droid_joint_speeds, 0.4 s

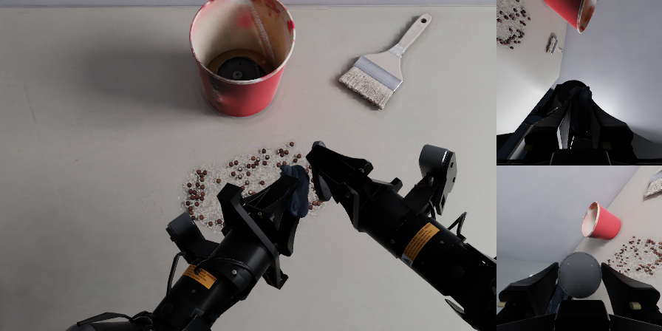R joints 31 58 -21 -30 -20 100, 253 -101 248, 72 64 -25, 0 -36 -93, 73. L joints -79 89 -37 -57 -55 -84, 215 -52 264, 81 -58 -13, 37 33 87, 25. Camera -2 -8 850, 40 1 -92, 0 -100 -1

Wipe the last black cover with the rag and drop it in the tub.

[-0.02, 0.00, -0.01, -0.06, 0.00, 0.05, 0.68, 0.02, 0.06, -0.10, 0.00, 0.03, 0.03, 1.00]
